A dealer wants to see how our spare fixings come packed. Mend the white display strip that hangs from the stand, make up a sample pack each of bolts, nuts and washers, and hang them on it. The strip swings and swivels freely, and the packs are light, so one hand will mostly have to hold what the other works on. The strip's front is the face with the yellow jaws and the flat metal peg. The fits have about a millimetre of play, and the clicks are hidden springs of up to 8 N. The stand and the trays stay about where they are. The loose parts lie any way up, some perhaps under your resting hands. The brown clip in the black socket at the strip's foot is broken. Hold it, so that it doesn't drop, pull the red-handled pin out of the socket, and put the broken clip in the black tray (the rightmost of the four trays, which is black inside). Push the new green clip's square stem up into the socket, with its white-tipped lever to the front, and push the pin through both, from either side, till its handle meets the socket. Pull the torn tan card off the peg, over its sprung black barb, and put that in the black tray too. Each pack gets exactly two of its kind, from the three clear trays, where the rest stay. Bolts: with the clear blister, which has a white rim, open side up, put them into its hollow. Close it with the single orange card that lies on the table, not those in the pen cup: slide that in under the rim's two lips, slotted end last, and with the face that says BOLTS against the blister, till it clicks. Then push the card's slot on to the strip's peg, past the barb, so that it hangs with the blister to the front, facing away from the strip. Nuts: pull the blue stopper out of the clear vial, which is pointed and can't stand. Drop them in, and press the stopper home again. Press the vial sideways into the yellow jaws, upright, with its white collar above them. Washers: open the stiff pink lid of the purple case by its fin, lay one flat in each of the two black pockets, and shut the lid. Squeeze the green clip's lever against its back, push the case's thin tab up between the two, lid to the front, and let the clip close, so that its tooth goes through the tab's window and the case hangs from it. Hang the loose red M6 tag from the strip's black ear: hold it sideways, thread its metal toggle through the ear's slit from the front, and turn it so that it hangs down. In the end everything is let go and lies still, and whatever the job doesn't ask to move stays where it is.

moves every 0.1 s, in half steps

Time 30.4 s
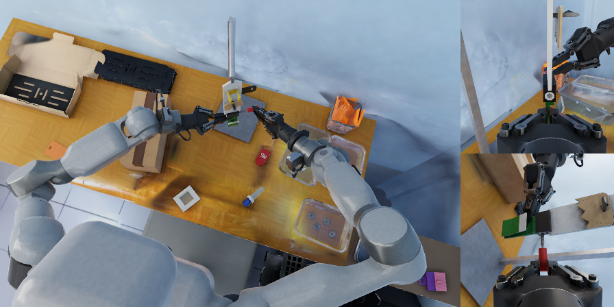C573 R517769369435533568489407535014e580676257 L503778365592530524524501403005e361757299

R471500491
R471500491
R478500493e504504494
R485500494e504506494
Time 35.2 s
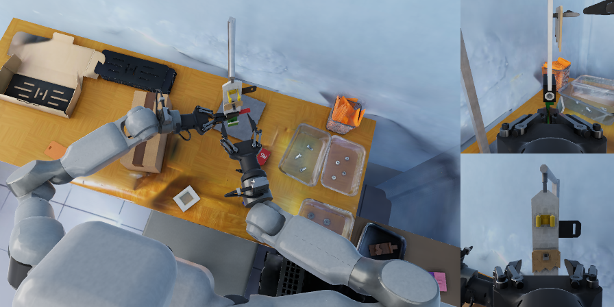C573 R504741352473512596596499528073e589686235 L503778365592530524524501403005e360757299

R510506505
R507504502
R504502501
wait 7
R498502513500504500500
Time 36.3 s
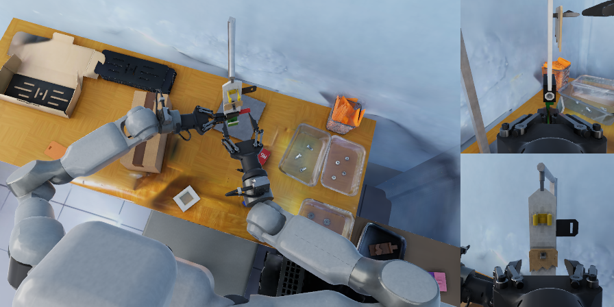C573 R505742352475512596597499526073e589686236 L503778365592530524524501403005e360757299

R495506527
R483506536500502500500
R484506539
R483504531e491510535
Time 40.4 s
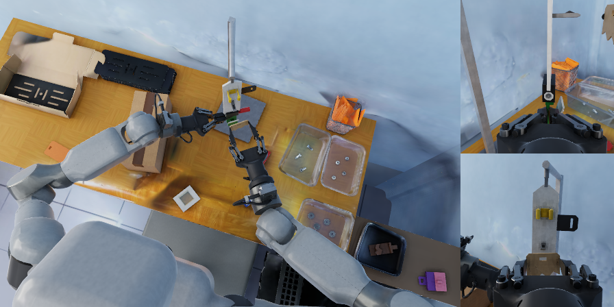C573 R509745346467517593594492534055e590693216 L503778366590530531532502405005e360759297

R642534483489496474490 L502500493
R645548471485498475490 L501500496
R638550463484500478490 L501500497
R629556451483500481490
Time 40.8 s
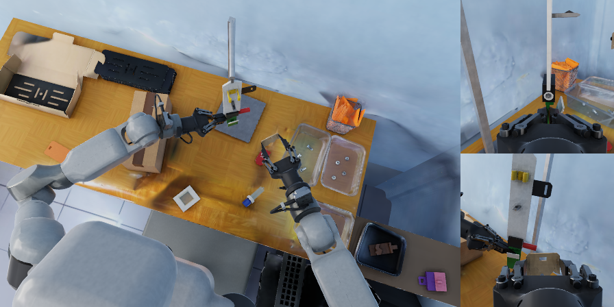C573 R533757338466534587588480542055e584704187 L503778366590530531532501405005e360759296

R621556446481500481490
R618560436478500480490
R612560432478498480490
R611560428476500481490
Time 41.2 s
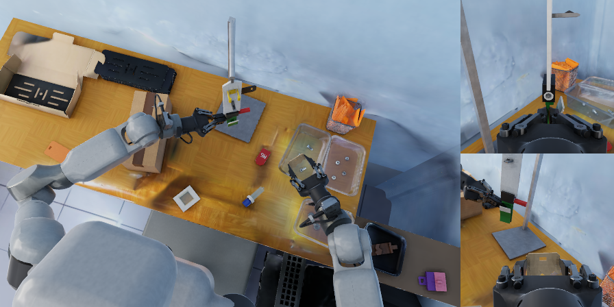C573 R553769325469553579583475549055e577710174 L503778366590530531532501405005e360759297

R607558423475500481490 Le494492506
R602554421475496481490 Le494490506
R605552417473496482490
R604548414471498483490
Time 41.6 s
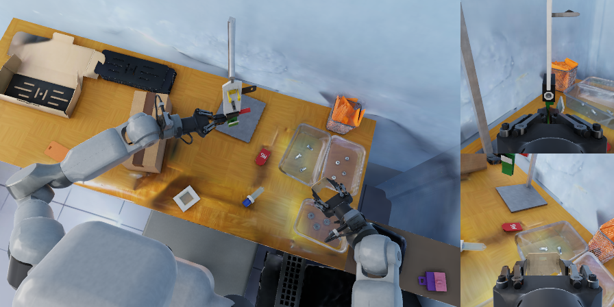C573 R573780308474571566578475558055e574709170 L503778365591530530532501405005e360758297

R603542412471498483490
R600538409471496483490
R602534408469496483490
R601526406467496484490
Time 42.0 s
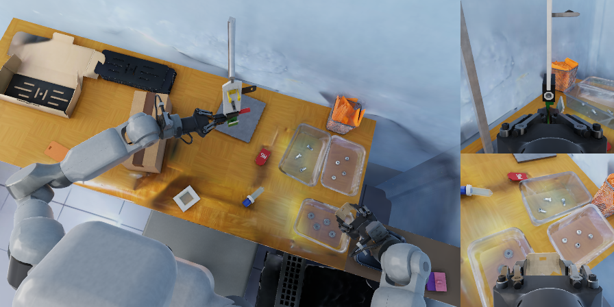C573 R592788289481586547573480565055e574706169 L503778366590530530532501405005e360758297

R602520408464496483490
R600512410463494483490
R600506410462494481490
R604498414457494481490
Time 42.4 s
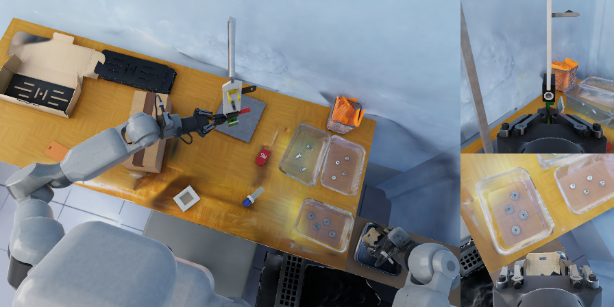C573 R613791269492598520568491573055e577702173 L503778366590530530532501405005e359758297

R602492414456492481490
R573524447468494486490 Le494492506
R541560473480498492490 Le494490506
R513574483489498498490
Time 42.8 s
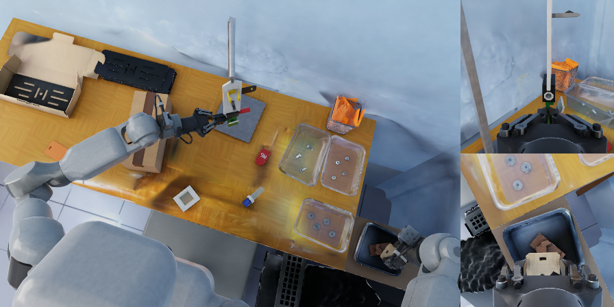C573 R625797259500600501566500576055e582699181 L503778366590530531532501405005e359757298

R504566492
R499548496
R499536496
R500522500
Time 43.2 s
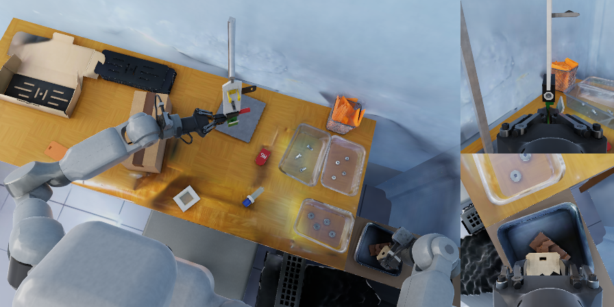C573 R626806258500600500565500576055e583699183 L503778366590530530532501405005e359757298

R498514501
R498506501
hold
hold
hold
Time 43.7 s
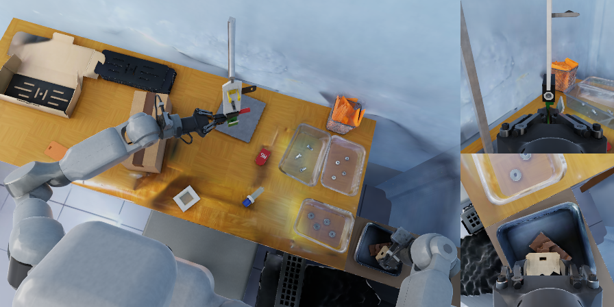C573 R626807258500600499565501576055e583699184 L503778366591530530532501405005e359757298

R500502500500500500527 L499500498500498500514
R500500500500500500526 L499500498500498500509
R500484500500500500523 L484496491500500500507
R500468500500500500508 L468494488
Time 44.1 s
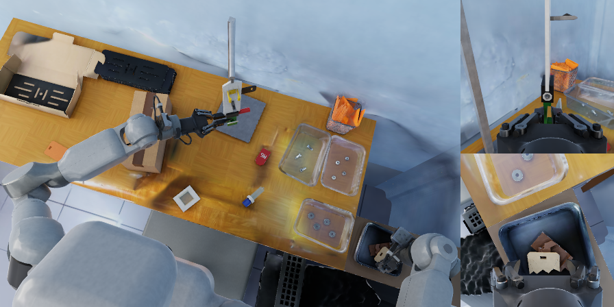C573 R625805258499600499565501576079e583699183 L501777365590529531532502405013e357756297

R503442503 L447480482499500503500
R504426505 L437466475498502505500
R537436491502484493500 L442446478496506514500
R569454474500468487500 L454434482496508518500
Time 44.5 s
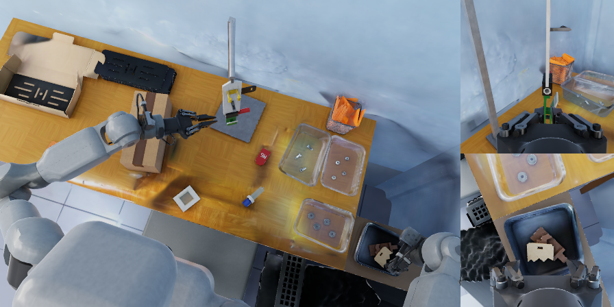C573 R629794257502600499557500582080e582699181 L489770361589537528530500405013e347749296

R590494454494464483500 L480432492499508515500
R596524452494462483500 L496450499498506513500
R594542447492460484500e502482506 L513480502498504507500e508472535
R594544442492458482500e504482507 L521498505e508478529
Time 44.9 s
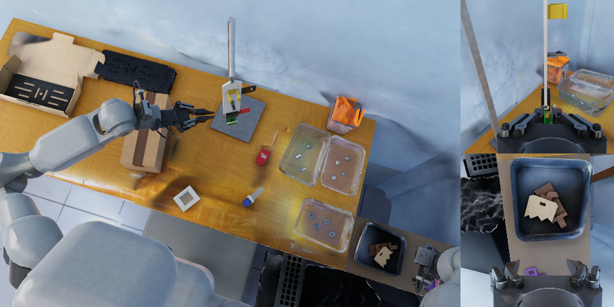C573 R649798248516599498530497595080e581698180 L489762360587543524526502404013e347743302

R583538446490464484500 L512516504
R570534453492470488500 L508510504
R556526466495476491500 L505502502e496480514
R543522472496482493500 L503502501e493472515
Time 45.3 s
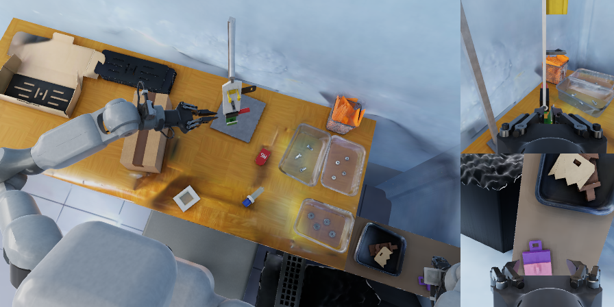C573 R662804240524597499509499600080e582696182 L491763360587543524526501404013e348740305

R531516481496486493500 L497504503
R523512486496490495500 L498504501
R512508492497494499500
R508504493 Le493474511
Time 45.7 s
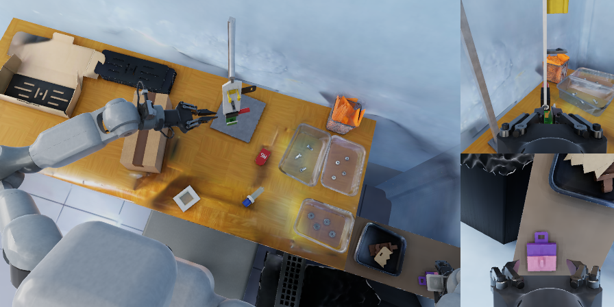C573 R666806238527596499503501600080e583696183 L491763360587543524526501404013e347738306

R506502498 Le493476511
L497504503
hold
hold
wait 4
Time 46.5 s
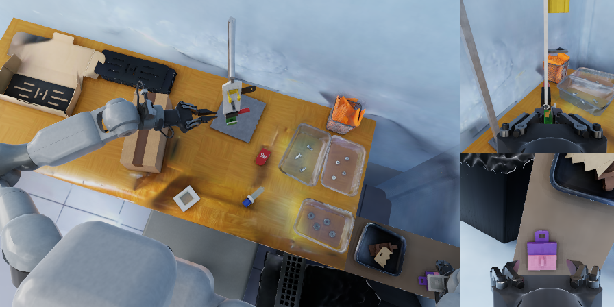C573 R667806238527596498503501600080e583696183 L491763361587544524526502404013e346735307

R504516499 L500500500500500500532
R506532498 L500500500500500500532
R509546495 L500500500500500500524
R511550496 L500500500500500500507e495480510
